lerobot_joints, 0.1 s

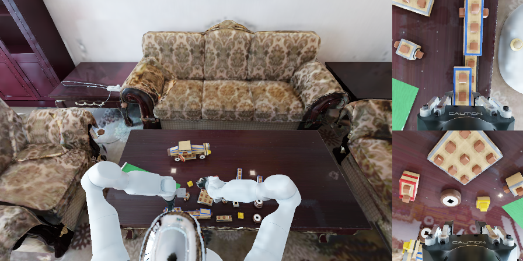R joints 30 61 -96 91 -69 3 -27, 614 -31 96, 61 34 -72, -48 88 0, 43. L joints -46 -67 113 -96 -69 38 21, 425 133 49, -1 1 -100, -100 -5 1, 31. Camera -81 -59 1262, 70 4 -71, 3 -100 -3
{"right_j1.pos": 30.2, "right_j2.pos": 60.8, "right_j3.pos": -96.4, "right_j4.pos": 90.8, "right_j5.pos": -68.9, "right_j6.pos": 3.2, "right_j7.pos": -26.6, "right_grip.pos": 42, "left_j1.pos": -46.0, "left_j2.pos": -66.8, "left_j3.pos": 113.2, "left_j4.pos": -96.3, "left_j5.pos": -69.3, "left_j6.pos": 38.2, "left_j7.pos": 20.7, "left_grip.pos": 31}

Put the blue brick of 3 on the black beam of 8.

{"right_j1.pos": 30.2, "right_j2.pos": 60.8, "right_j3.pos": -96.4, "right_j4.pos": 90.8, "right_j5.pos": -68.9, "right_j6.pos": 3.2, "right_j7.pos": -26.6, "right_grip.pos": 43, "left_j1.pos": -48.0, "left_j2.pos": -69.9, "left_j3.pos": 116.1, "left_j4.pos": -97.2, "left_j5.pos": -73.7, "left_j6.pos": 35.7, "left_j7.pos": 18.5, "left_grip.pos": 0}
